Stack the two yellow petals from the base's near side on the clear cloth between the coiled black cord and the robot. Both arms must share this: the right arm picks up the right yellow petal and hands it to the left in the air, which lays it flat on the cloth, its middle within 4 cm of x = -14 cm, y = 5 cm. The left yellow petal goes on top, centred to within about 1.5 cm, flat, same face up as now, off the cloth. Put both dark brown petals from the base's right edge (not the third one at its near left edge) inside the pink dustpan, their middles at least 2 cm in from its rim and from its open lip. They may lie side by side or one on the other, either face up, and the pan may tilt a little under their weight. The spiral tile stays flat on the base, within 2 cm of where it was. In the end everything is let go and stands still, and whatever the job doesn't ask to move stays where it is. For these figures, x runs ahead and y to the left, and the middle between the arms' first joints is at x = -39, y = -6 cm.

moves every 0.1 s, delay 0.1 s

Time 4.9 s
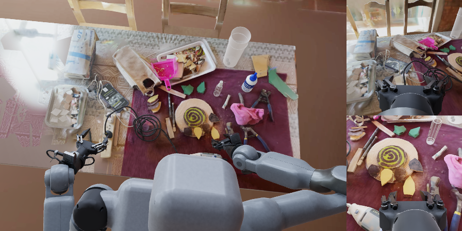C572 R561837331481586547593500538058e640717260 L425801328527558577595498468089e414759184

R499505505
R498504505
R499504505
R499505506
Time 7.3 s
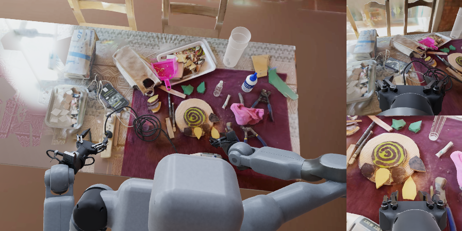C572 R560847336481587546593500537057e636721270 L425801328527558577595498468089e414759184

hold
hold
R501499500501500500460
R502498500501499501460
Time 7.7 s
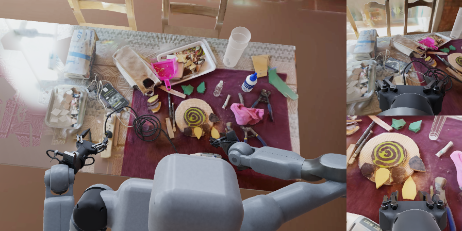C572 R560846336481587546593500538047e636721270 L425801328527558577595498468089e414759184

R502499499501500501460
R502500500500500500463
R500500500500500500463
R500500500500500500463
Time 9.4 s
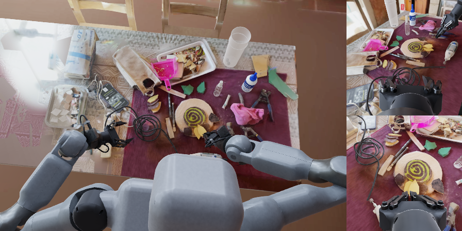C572 R538823331465587536572500569000e637712270 L464802329563571532540506408076e370740230

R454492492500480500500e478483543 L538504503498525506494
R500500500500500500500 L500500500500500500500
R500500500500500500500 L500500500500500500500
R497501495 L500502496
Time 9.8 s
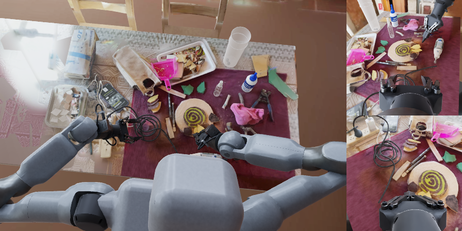C572 R530822329461587532564501577000e633709278 L470803329565573522526506404070e364732249

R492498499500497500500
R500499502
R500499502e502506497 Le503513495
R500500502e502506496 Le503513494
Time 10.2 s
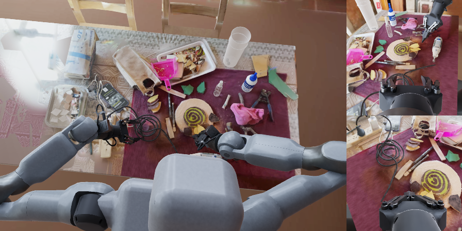C572 R528821328460587530562501579000e633709278 L471803329565573521524506403070e364730250

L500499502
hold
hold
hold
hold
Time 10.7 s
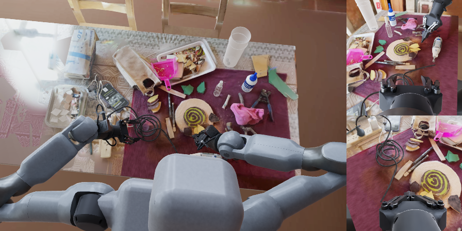C572 R528822328460586530562501578000e633711278 L471803329565573521525506403070e364732249

hold
hold
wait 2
R508503503500503500514
R516506505500506500511
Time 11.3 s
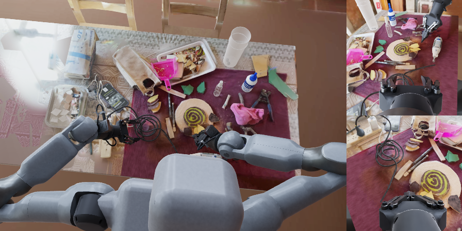C572 R529822329461586531563501578001e634711276 L471803329565573521525506403070e365733249

R530513509500511500534
R540519511500515499526e508500483
R541523511500515499536e506501487
R535522509500513499523
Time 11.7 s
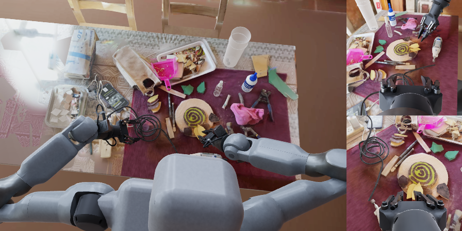C572 R542828333467586538576500565039e636712272 L471803329565573521525506403070e365733249

R523520505500508499517
R512518500499504500507
R504511499
R500505498
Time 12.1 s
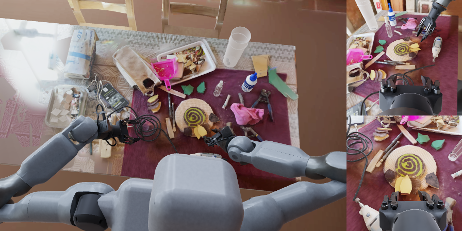C572 R549834335471587541581499559055e636713271 L471803329565573521525506403070e365733249

R497501498
R498500498
R498500499
R498500499
R498500499
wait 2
R494506503
R489511508
R488515511
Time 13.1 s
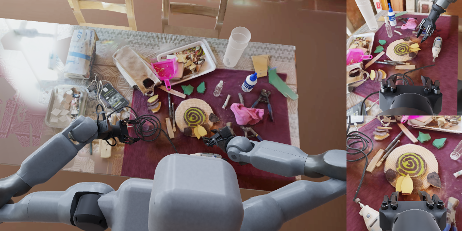C572 R547836335470587540581500559055e635715274 L471803329565573521525506403070e365733249

R488515511
R492514507
R496513504
R500510502
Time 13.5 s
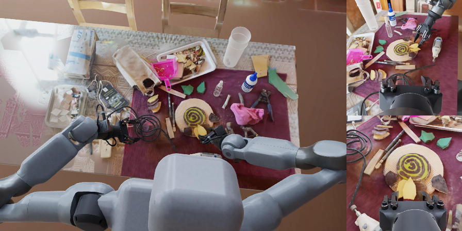C572 R543842338470587540581500559055e631717281 L471803329565573521525506403070e365733249

R501508502
R501504502500499500460
R501502501500499500460
R502501501500500500460
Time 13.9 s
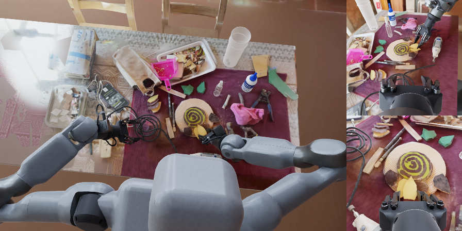C572 R543844338469586540580501560038e631718282 L471803329565573521525506403070e365733249

R503500501500501499463
R503500501500501499463
R502500501500500499463
hold
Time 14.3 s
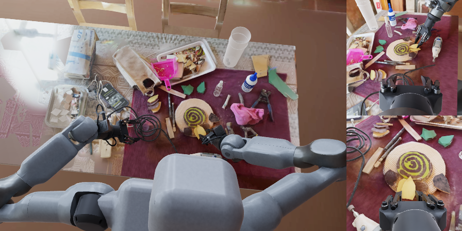C572 R543844338470587540580500560038e631718282 L471803329565573521525506403070e365733249

hold
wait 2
R501491501 L505500500500503501492
R501482501 L510500501499507502492
R494463500501499501490 L520501502499513503494
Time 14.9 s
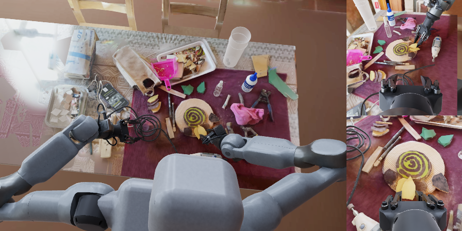C572 R544841338471587539580500560038e632716281 L472803329564574518520506402063e367737254

R490450499501497501490 L527501504499518503500
R470449493502487502490 L535500505498522503500
R453455487502479502490 L536501507498523505500
R444471481501474501490 L537501507498523505500
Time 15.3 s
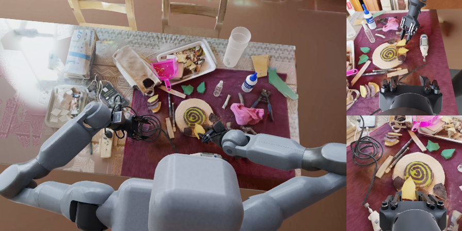C572 R535825334465587534570500572038e632710280 L485804329562579497490504401062e376752270

R441481480501473501490 L536502506498523504500
R449489481501477501490e470479539 L533509504499519504500e528502554
R457492485501480501490e469477536 L530515502499514503500e523496544
R472495490501485500490 L520517498499508502500
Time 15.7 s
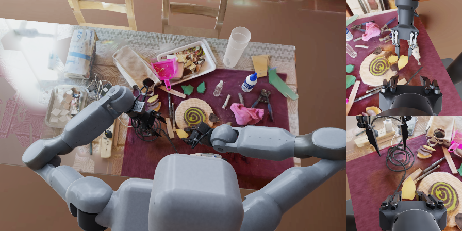C572 R515820327455587521543501590038e625704290 L498806330554581480463501407062e388758290

R480496494501490500490 L513516496499503501500
R490498497500496500490 L505510497e501496505
R495498499e493493506 L502504497e498494504
R498498500e496493503 L498501500
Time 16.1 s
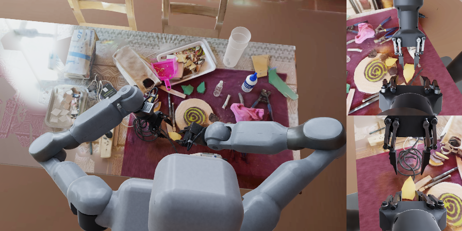C572 R510819326453587517536501593038e620701296 L502810329553582478461500408062e391758295

hold
hold
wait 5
L505507498
L509514496500501500500
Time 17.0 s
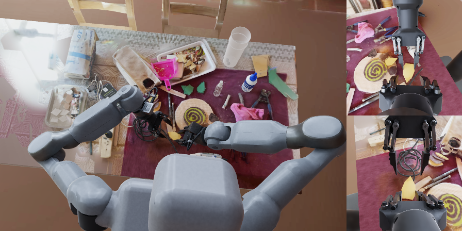C572 R510819326453587518536500593038e619700297 L502811330553582478461501408062e391757295

L512518493
L511518494499502501500e505499508
L509514495500502501495e503496509
L507510498500501500495
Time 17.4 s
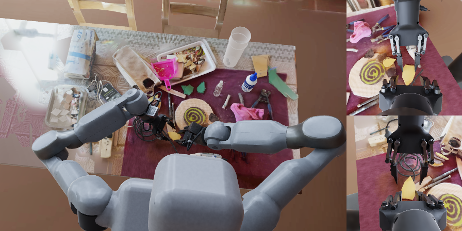C572 R510819326453587518536500593038e619700297 L506818327552582477459500409061e393758297

L506507498500500500495
L505507497
L503504497500501500460
L501502498500501500460e499496503
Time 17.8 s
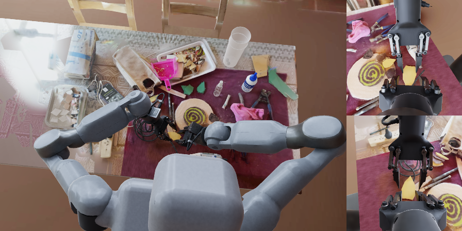C572 R510819326453587518536500593038e619700297 L508820327552582477459500409046e394758298

L500501500500500500460e499496503
L500500500500500500463
L500500500500500500463
L500500500500500500463
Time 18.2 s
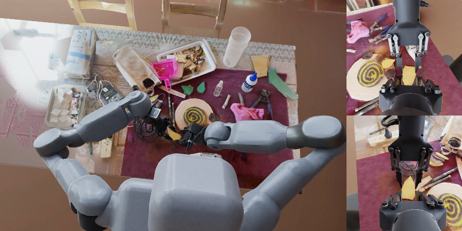C572 R510819326453587518536500593038e619700297 L508820326552582476458500409038e394758298

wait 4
R500500500500500500519
R500500500500500500519
R500500500500500500517
R500501500500500500506
hold
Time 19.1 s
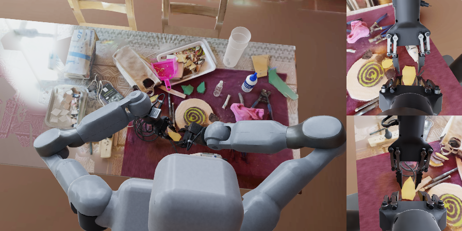C572 R510818326453586518536500593055e619699296 L508820326552582476458500409038e394758298

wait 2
R505493498
R509485497
R524481502501497501500 L493502495500498500490
R537482508501494502500e524476463 L487503491500496500490
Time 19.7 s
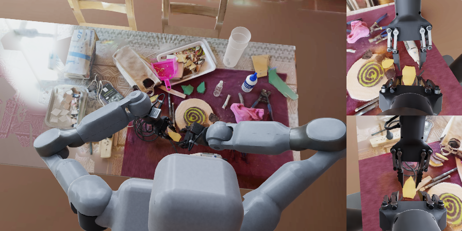C572 R513814324452586516532501595055e622697292 L507820326552582477459501409038e392757296

R550500523501492504506e522485465 L476504481499492500490
R557517535502489505506 L470504474499490500490
R564530539502488504509 L461511466499488500490
R562531536501488504506 L458514463500486500490
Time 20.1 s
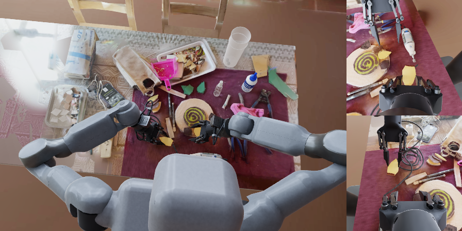C572 R531817333442581507513500599061e628695283 L494823319555582485473500404038e381752283

R559532533500489503507 L462526466499489500490
R556533531500489503500 L472534472499492500490
R542534523500491502500 L483535483499495500490
R531536517500494501500 L491533488
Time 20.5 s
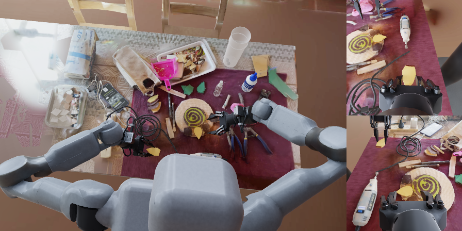C572 R551828343437577498497500600068e627701287 L482835309557582492486500401038e372745269

R515529507500497500500 L497526496
R508523503 L499521497499499500490
R501511501 L500515499
R500504501 L500512498
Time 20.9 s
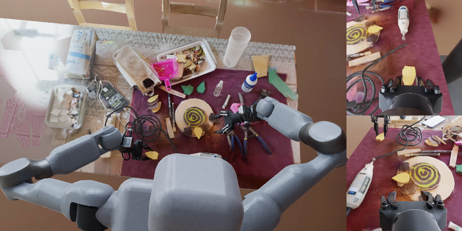C572 R555837344437577496494500600068e624706291 L481843308557582492487500401038e372747268

R500501502 L500509499
L500507499
L501504499
L501502498
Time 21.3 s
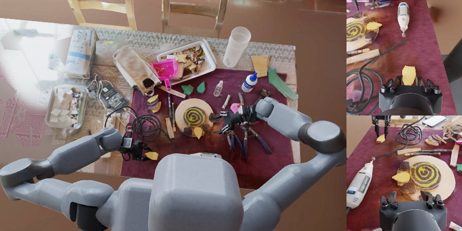C572 R555837345437577496494500600068e624707292 L481846308557582492487500401038e373748268

L501501498
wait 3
R493505500500500501500 L501500499500500500519
R487509499500501502500 L501500500500500500519
R483512497 L496492500500500500517
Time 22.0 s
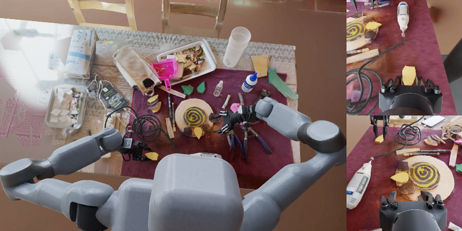C572 R553838345436577497495499600068e623708293 L481846308557582492487500401051e372747268

R483513496499502501500 L490485501500500500505
R488512497 L480472504
R494512496 L475463506
R498509498 L469460508501497499500
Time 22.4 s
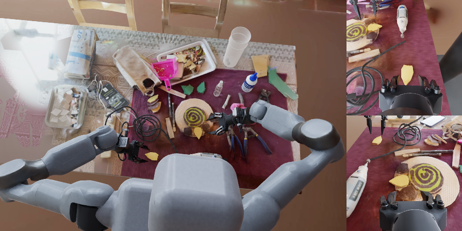C572 R548843345435576498496500600068e622711295 L474837308557582491487499401055e368738265

R500507500 L467460507501495499500
R500504500500500501460 L462464507501492499500
R500502500500500500460 L463465507501490497500
R500501500500500500460 L460468506501489497500
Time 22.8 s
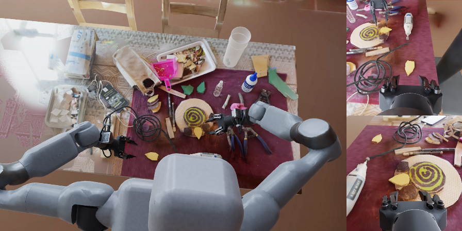C572 R548845345435576498496500600055e621713296 L460822311561580498498500400055e363717258

R500500500500500500460 L458468506501489498500
R501500499500500500460 L462473504500490498500
R501500499500500500460 L467476504500491498500e509449490
L475483505501493499500e508462495
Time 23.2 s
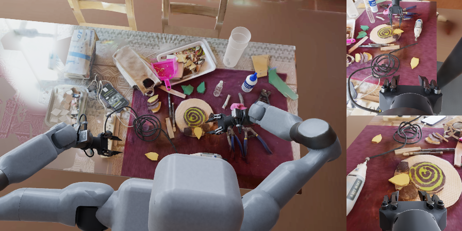C572 R548845345435576498496500600055e621713296 L446810314564576508512500401055e364696251

L481489503500495500500
L492494501
L496498501
hold
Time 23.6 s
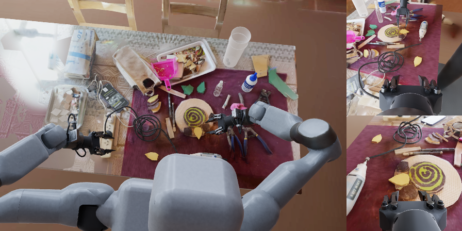C572 R548845345435576498496500600055e621712296 L441807314564577510516500401055e365687250

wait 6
R500492500
R500483500
R496466506500501500490
R494454510501503500490
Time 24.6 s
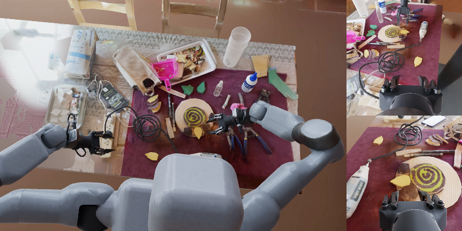C572 R548839344435576497497501600055e622709294 L441807315564576511517500401055e365687250

R481451527503507501490
R472456539504511502490
R462471550505513502490
R458484552504514502490
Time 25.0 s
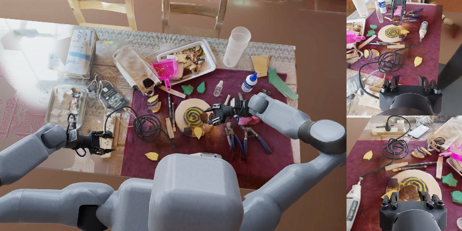C572 R540824359435575511512496599055e622703293 L441807315564576511517500401055e365687250

R455493551504514502490
R456496552504515501490
R455497551504515501490
R454496551504514502490
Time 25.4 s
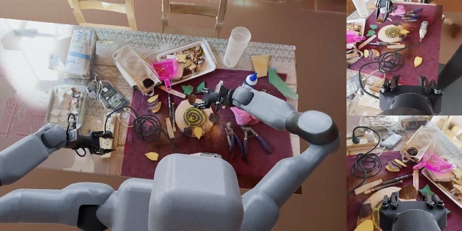C572 R525821381439573530535491593055e614705302 L441807315564576511517500401055e365687250

R454497551504514502490
R454497552504515501490
R453497551503515502490
R452497550504514502490
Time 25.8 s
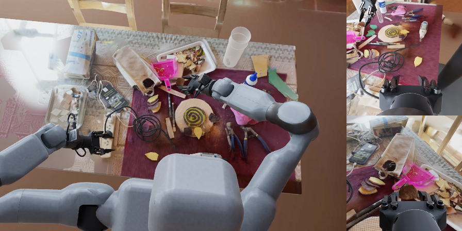C572 R510820403446570547555487583055e601712312 L441807315564576511517500401055e365687250

R455508547503512501490
R456519543502510501490
R467527531502507501490
R475530520501503501490
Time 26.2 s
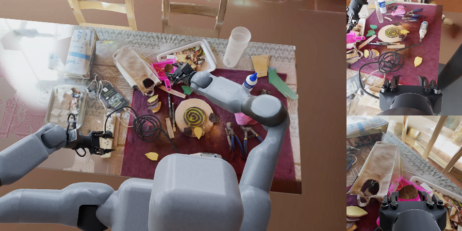C572 R497825421454568557567484573055e585721320 L441807315564576511517500401055e365687250

R485527511
R490521508e484526499
R492516505e490521498
R494513503
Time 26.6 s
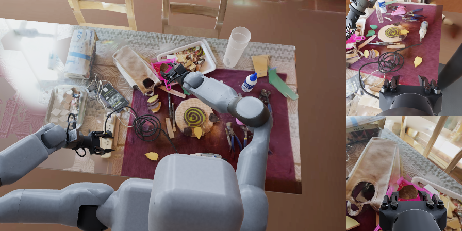C572 R493834424454568558567484572055e577730321 L441807315564576511517500401055e365687250

R495509503
R496506503
R497503502
R497501501
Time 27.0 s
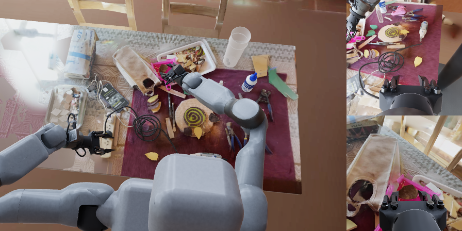C572 R493837425454568558567484572055e574733321 L441807315564576511517500401055e365687250

R498499500
R498499500
R498499500
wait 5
R500500500500501500514
R500500501500501500514
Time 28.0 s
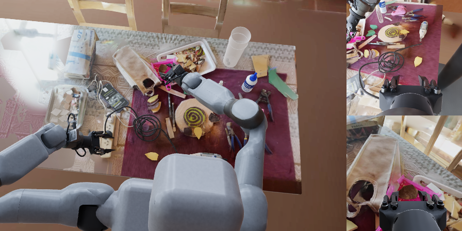C572 R492837425454567558568484572056e574734321 L441807315564576511517500401055e365687250

R499501499500500500512
R499501499500500500505
hold
hold
